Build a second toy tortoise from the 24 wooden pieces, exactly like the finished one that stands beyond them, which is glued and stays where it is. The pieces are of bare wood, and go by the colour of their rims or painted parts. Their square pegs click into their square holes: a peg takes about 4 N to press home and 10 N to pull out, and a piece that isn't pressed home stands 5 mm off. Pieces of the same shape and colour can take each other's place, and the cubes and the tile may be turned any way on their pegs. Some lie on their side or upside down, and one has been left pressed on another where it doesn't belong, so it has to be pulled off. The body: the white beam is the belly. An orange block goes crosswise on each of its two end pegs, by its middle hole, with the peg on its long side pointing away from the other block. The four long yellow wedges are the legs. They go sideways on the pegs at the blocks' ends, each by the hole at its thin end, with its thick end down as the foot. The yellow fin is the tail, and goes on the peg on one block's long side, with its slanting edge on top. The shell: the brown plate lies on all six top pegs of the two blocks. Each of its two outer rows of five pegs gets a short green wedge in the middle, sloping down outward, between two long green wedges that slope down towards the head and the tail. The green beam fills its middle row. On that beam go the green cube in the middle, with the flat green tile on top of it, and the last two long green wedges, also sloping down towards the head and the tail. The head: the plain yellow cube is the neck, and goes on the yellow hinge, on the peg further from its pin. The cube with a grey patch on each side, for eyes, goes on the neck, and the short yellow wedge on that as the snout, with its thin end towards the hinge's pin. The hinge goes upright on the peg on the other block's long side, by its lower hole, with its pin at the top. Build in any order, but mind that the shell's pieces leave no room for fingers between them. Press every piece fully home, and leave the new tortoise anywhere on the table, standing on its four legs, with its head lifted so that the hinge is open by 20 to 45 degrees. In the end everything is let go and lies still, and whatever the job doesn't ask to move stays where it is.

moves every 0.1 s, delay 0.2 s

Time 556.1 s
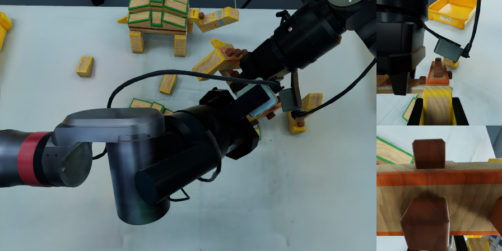C573 R528619307441577476433437462032e583563261 L529606287568559543551504414031e422574258

L502501499
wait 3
L503503501
L505504503
L505505504
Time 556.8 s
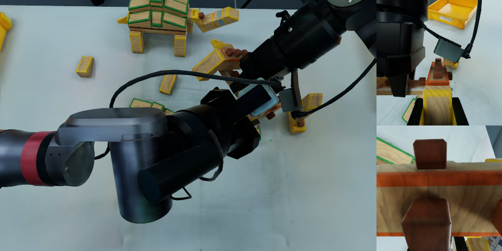C573 R528619306441577476433437462031e583563260 L529607287568559543551504414031e422574258

R497499500 L505506504
R496498499 L504506504
R494497498 L503506505
R494496498 L501505505
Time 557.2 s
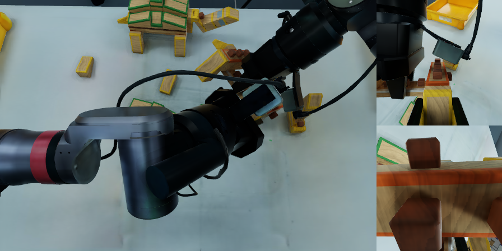C573 R529620307442578477431438462032e583563260 L532608288569559542551503414031e424575258

R494496497 L499503505
R493496497 L495499502
R493496497 L491496500
R494496497 L492497500
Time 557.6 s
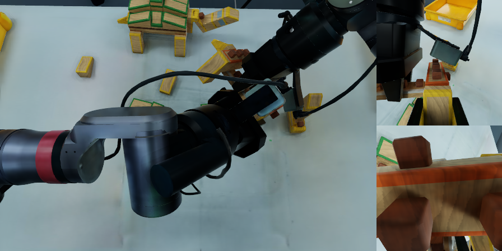C573 R529620307443579477431438462033e583563260 L533609288569559542550503413031e425575258

R498498499 L496498502
L498500503
L498500503
L498500503
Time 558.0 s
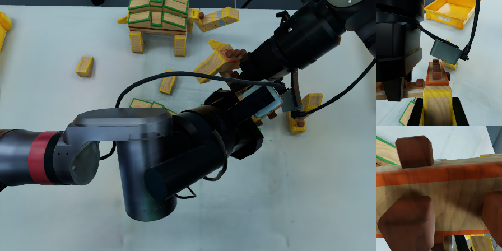C573 R528619307441577476433437462033e583563260 L531608287569559542550503414031e424575258

L498500503
L498500502
L498500502
L498500502
L498501502
L498501502
L498501502
L499501502
L499501502
L498501502
L498501502
L500502503
L501503503
L502504504
L502504505
R498499499 L502505505
R496498498 L502505505
R495498498 L501506505
